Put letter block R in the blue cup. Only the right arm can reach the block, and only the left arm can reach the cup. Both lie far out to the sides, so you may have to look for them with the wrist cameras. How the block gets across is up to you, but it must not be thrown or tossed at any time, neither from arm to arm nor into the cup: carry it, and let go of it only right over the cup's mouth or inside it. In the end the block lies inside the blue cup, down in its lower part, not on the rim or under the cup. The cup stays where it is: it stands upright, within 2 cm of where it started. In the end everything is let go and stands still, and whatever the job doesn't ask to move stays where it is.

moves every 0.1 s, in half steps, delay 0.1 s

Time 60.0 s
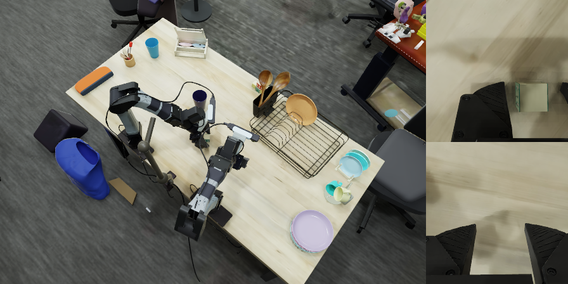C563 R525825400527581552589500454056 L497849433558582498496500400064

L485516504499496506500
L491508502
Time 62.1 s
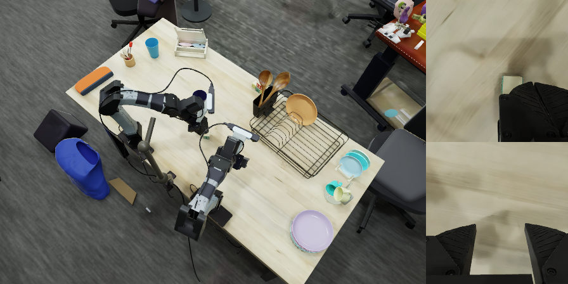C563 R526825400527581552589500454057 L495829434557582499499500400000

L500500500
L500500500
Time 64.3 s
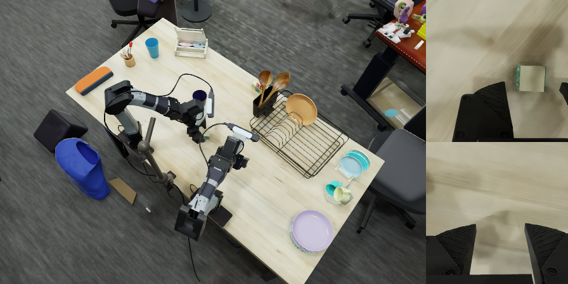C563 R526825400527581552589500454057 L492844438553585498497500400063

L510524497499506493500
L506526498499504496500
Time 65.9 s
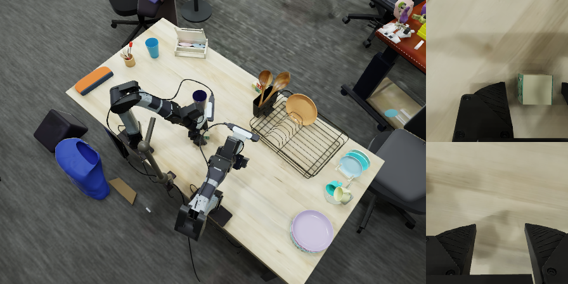C563 R526825400527581552589500454057 L494851438556583497495499400063

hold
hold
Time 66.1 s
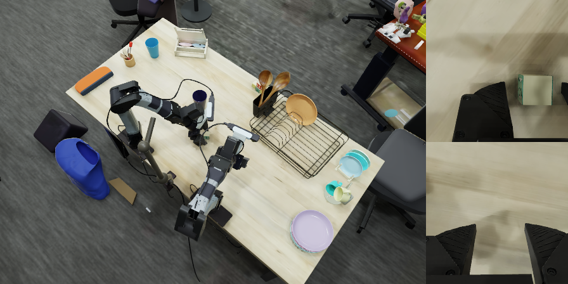C563 R526825400527581552589500454057 L494851438556583497495500400063

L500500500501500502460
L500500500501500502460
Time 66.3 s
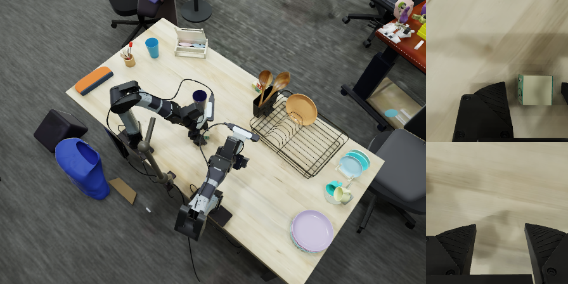C563 R526825400527581552589500454057 L494851438556583496494500400054

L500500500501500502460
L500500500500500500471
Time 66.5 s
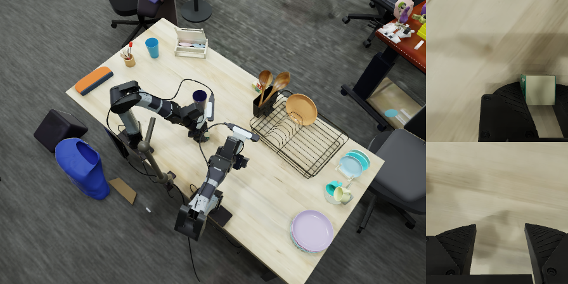C563 R526825400527581552589500454057 L494851438556583496494500400029

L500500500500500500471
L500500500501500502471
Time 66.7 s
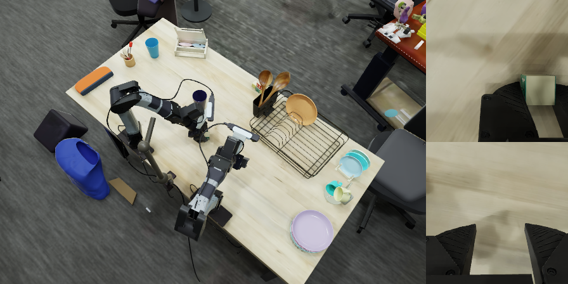C563 R526825400527581552589500454057 L494851438556583496494500400029

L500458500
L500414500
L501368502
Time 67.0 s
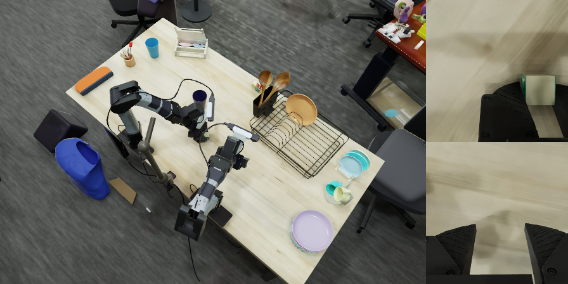C563 R526825400527581552589500454057 L494850438555584496494499400029

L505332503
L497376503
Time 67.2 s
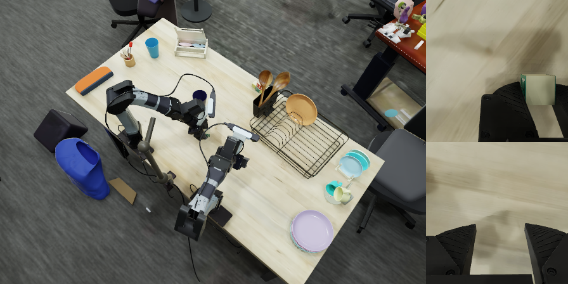C563 R526825400527581552589500454057 L496840438556583496494500400029

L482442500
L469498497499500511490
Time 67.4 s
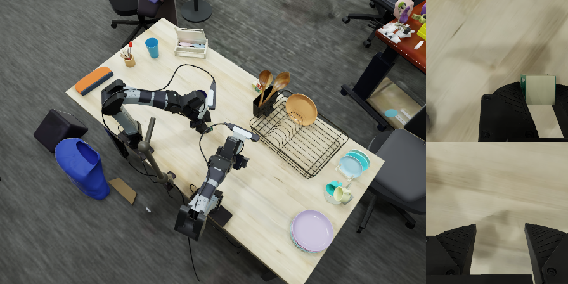C563 R526825400527581552589500454057 L498828438560580497494501400029

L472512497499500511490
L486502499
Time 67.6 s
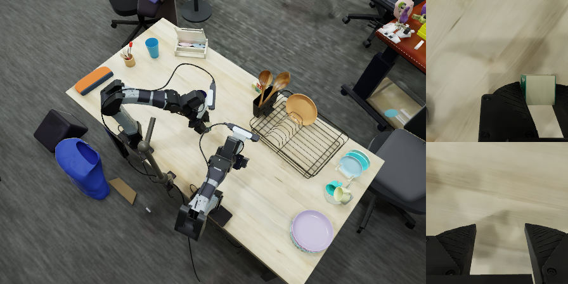C563 R526825400527581552589500454057 L496828438557582497494500400029

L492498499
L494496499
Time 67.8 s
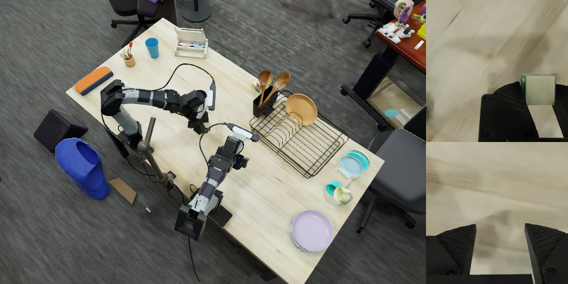C563 R526825400527581552589500454057 L495829438556583496494500400029

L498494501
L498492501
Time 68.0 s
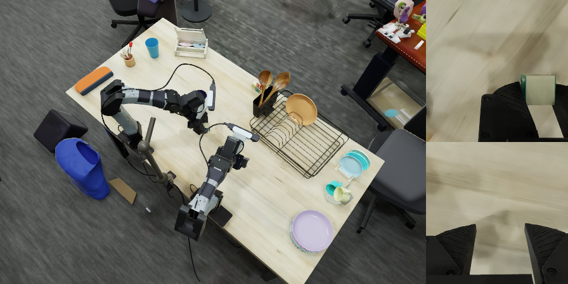C563 R526825400527581552589500454057 L495829438555583496494499400029

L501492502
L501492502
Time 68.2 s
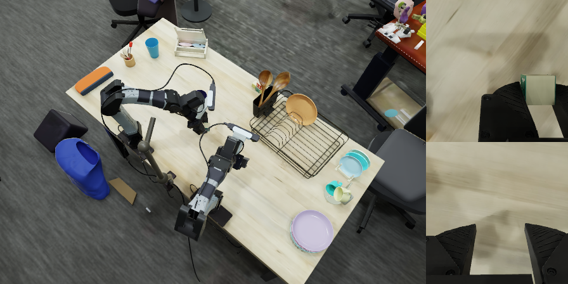C563 R526825400527581552589500454057 L495829438555583496494500400029

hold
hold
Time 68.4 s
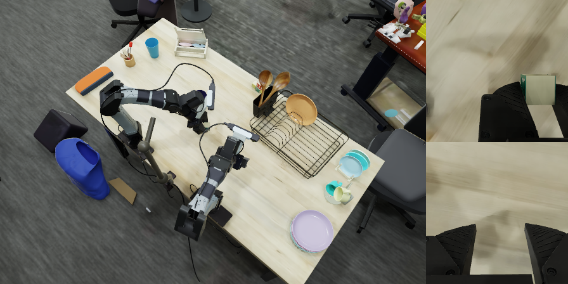C563 R526825400527581552589500454057 L495828438556583497494500400029

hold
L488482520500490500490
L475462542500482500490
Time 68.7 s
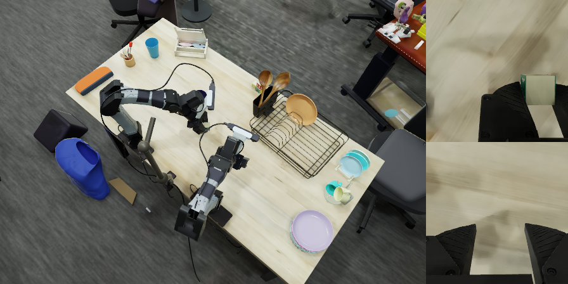C563 R526825400527581552589500454057 L495828438556583497494500400029

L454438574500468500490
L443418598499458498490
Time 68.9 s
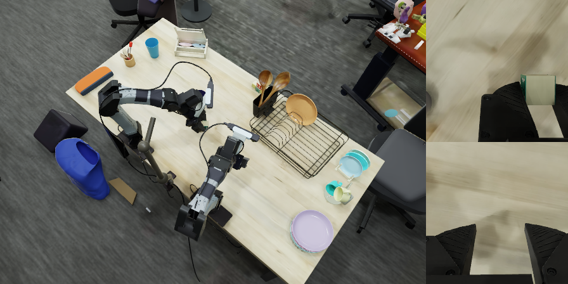C563 R526825400527581552589500454057 L492826441555583499498500400029

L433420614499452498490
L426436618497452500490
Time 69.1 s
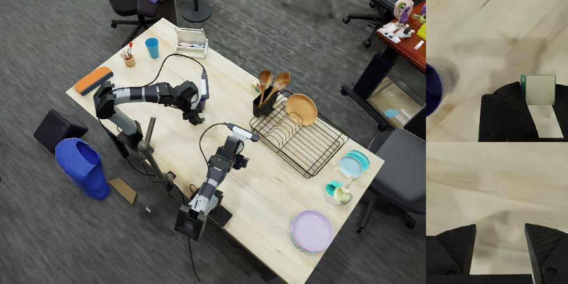C563 R526825400527581552589500454057 L488820450557582506510501400029

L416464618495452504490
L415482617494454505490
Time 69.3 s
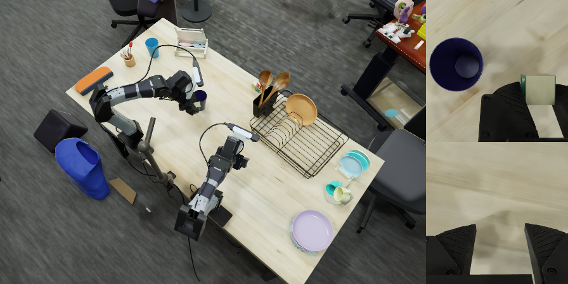C563 R526825400527581552589500454057 L481814461556581515525501403029

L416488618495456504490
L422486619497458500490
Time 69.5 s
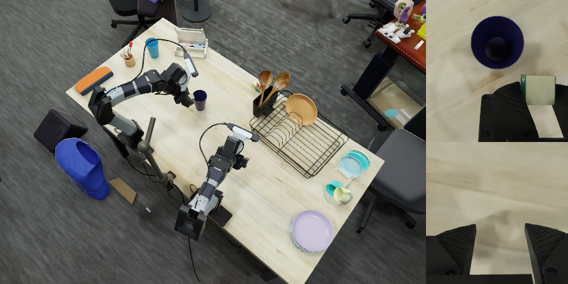C563 R526825400527581552589500454057 L473814472551583523539501408029

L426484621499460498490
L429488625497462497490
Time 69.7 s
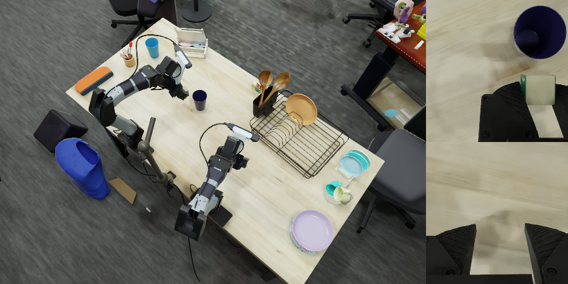C563 R526825400527581552589500454057 L465813482547583530552501415029

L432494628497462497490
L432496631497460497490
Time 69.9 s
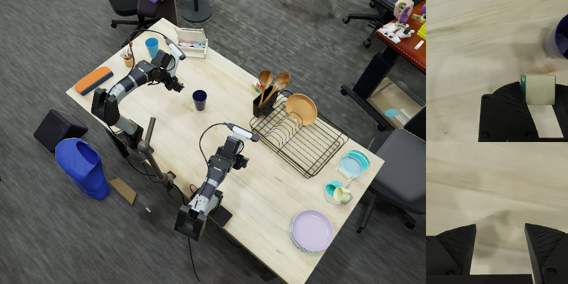C563 R526825400527581552589500454057 L457813493542583536563501422029

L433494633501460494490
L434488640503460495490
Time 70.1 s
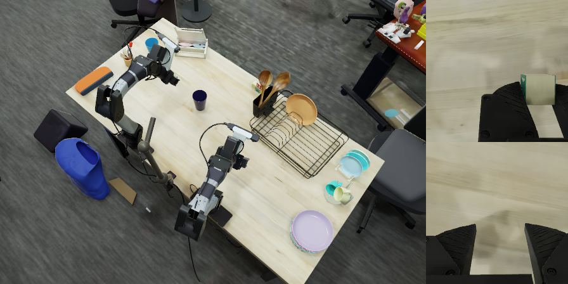C563 R526825400527581552589500454057 L450814502537585539572501431029

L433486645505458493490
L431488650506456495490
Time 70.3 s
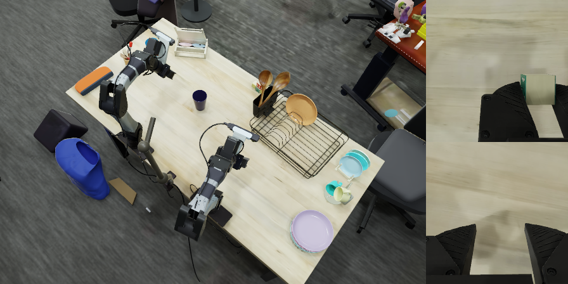C563 R526825400527581552589500454057 L443814512532585542579501439029

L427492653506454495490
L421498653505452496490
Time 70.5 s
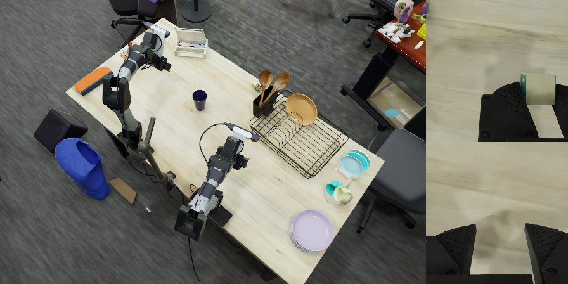C563 R526825400527581552589500454057 L437814523527584546586501449030

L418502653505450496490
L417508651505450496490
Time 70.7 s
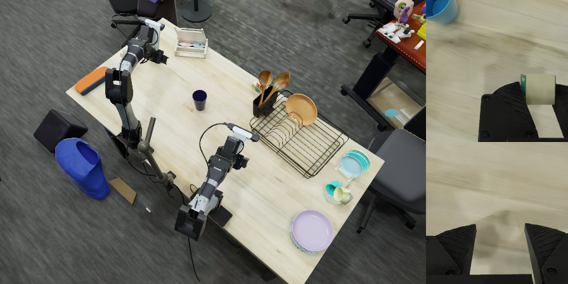C563 R526825400527581552589500454057 L430814534521584549591501459030

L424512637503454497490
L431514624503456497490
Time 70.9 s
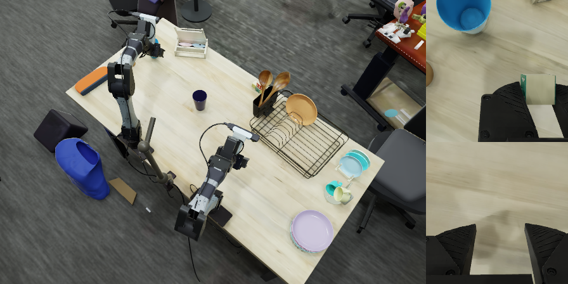C563 R526825400527581552589500454057 L424815545516584552596500470030

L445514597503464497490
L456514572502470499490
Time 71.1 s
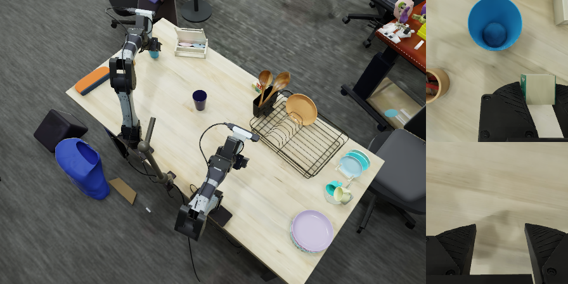C563 R526825400527581552589500454057 L419816554510583554598501480030

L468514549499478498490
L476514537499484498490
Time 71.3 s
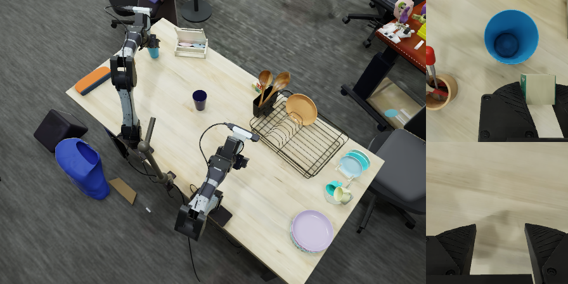C563 R526825400527581552589500454057 L416816559507583556599501486030

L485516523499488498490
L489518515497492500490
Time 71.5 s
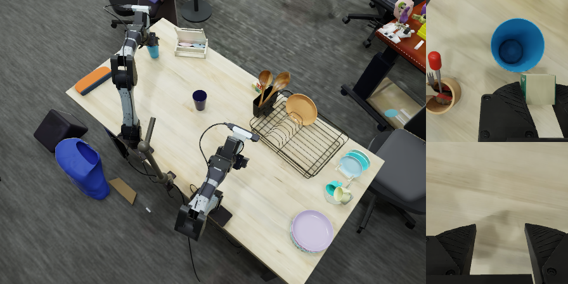C563 R526825400527581552589500454057 L415815561506582557599501489030

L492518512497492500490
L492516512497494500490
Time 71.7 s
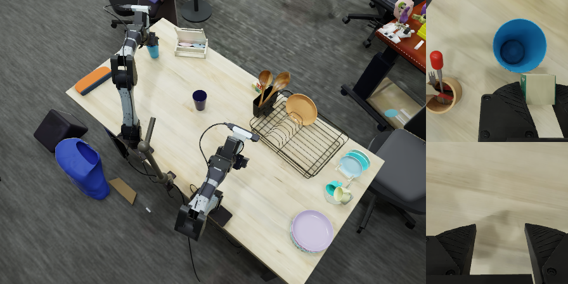C563 R526825400527581552589500454057 L414815562505582557599501490030

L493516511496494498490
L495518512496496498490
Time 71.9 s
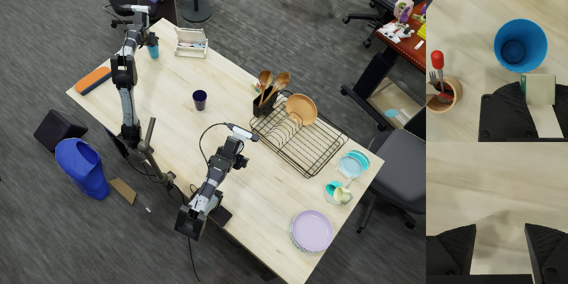C563 R526825400527581552589500454057 L414816562505582557600501490030

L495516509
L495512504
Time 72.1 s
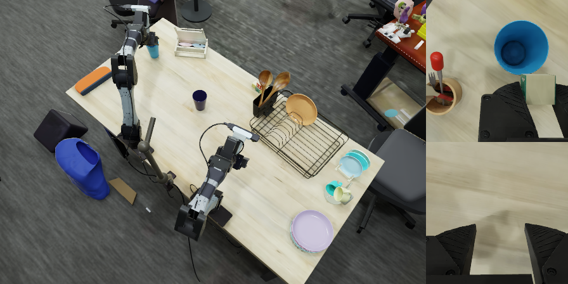C563 R526825400527581552589500454057 L414817563505583556600501491030

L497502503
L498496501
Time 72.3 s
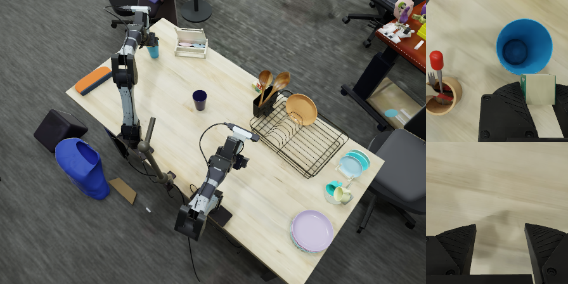C563 R526825400527581552589500454057 L414818563504584555600500492030

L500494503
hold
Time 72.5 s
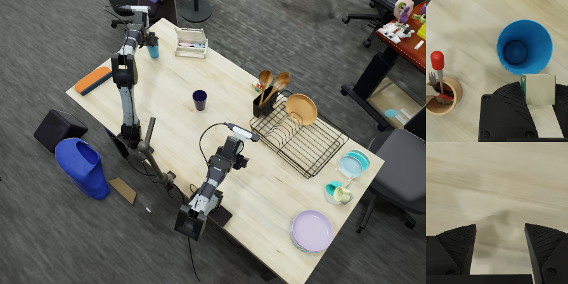C563 R526825400527581552589500454057 L414818563504583555600500492030

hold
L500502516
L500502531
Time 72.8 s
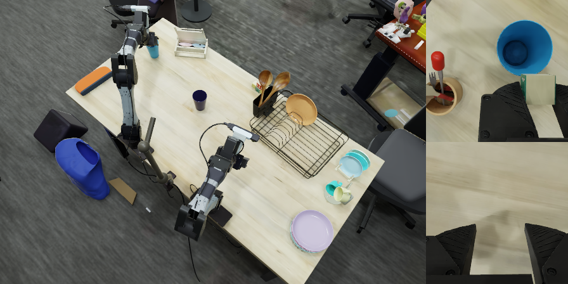C563 R526825400527581552589500454057 L413817563504583555600500492030

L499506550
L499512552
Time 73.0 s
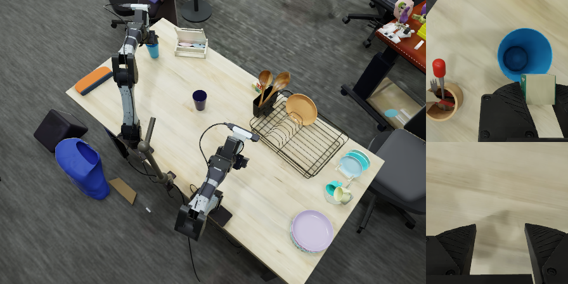C563 R526825400527581552589500454057 L413817567504583556600500492030

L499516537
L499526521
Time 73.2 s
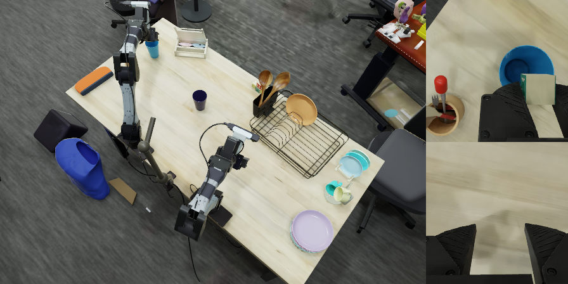C563 R526825400527581552589500454057 L413817572504582557600500493030

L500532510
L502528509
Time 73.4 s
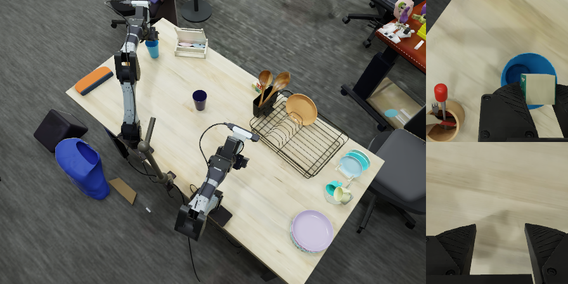C563 R526825400527581552589500454057 L413819574504583556600500493030

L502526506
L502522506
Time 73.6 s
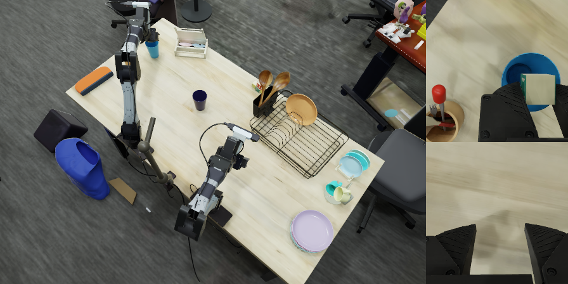C563 R526825400527581552589500454057 L413822574504584555600500493030

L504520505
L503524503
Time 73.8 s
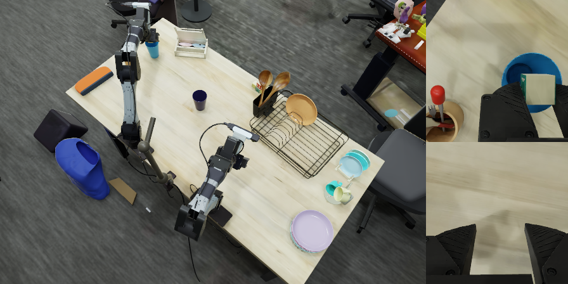C563 R526825400527581552589500454057 L413822574504584555600500493030

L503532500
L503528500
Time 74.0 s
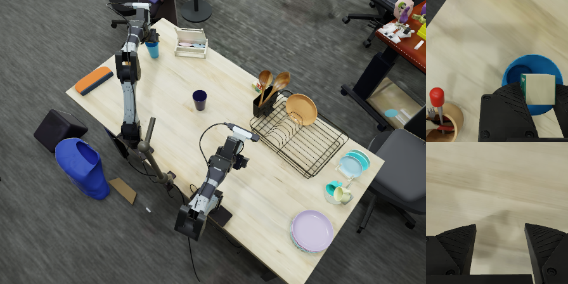C563 R526825400527581552589500454057 L413824575504584555600500493030

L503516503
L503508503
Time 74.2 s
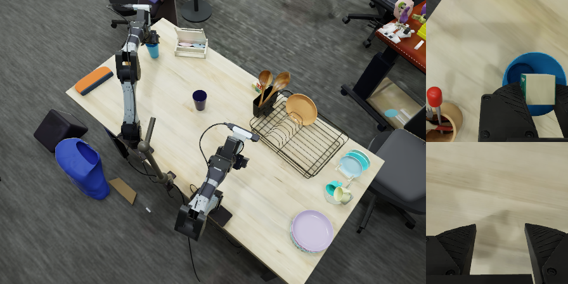C563 R526825400527581552589500454057 L413826574504584554600500493030

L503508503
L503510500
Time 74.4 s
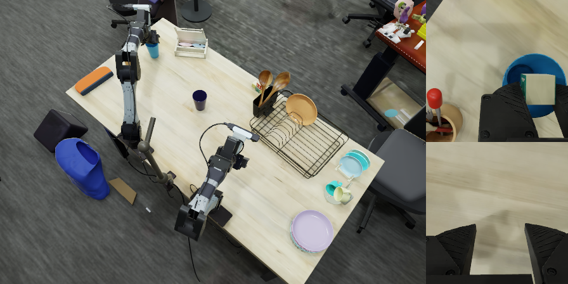C563 R526825400527581552589500454057 L413825575504584555600500493030

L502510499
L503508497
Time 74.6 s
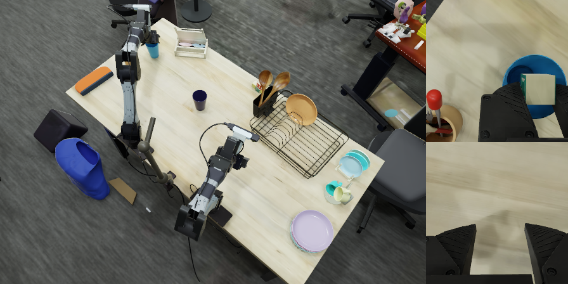C563 R526825400527581552589500454057 L413826575504584555600500493030

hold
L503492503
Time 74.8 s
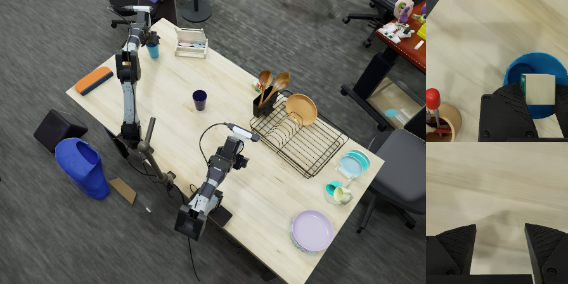C563 R526825400527581552589500454057 L413828574504584554600500493030

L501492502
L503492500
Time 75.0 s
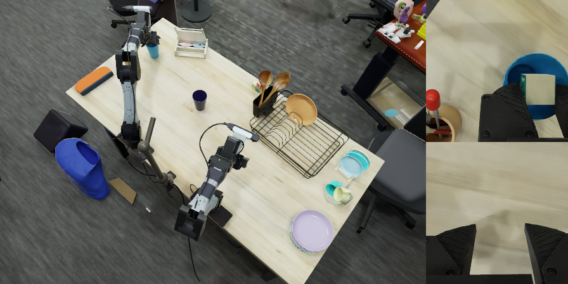C563 R526825400527581552589500454057 L413828575504584555600500493030

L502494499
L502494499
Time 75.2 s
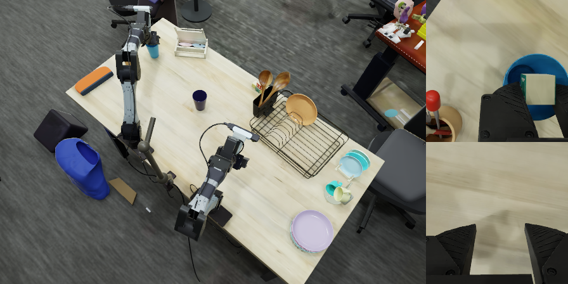C563 R526825400527581552589500454057 L413828575504584555600500493030

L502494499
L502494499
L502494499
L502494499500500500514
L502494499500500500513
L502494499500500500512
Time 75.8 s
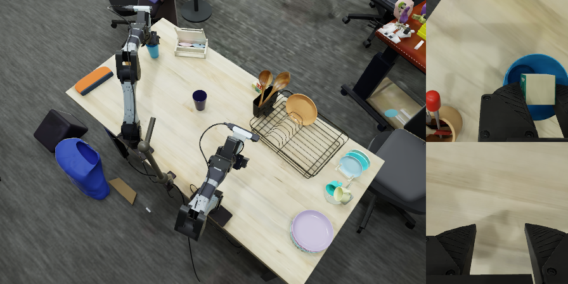C563 R526825400527581552589500454057 L413828575504584555600500493036

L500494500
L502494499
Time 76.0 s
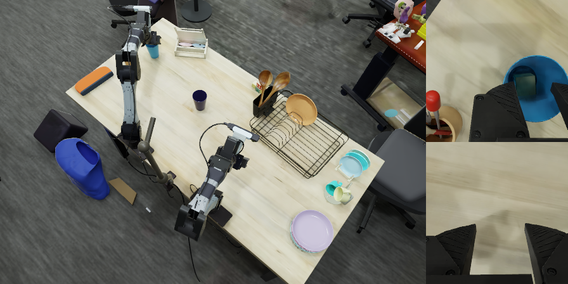C563 R526825400527581552589500454057 L413828575504584555600500493042

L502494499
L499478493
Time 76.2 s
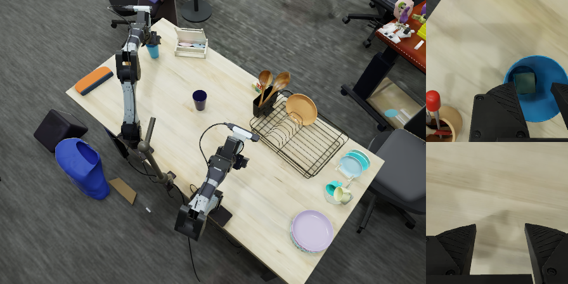C563 R526825400527581552589500454057 L413828575504584555600500493042

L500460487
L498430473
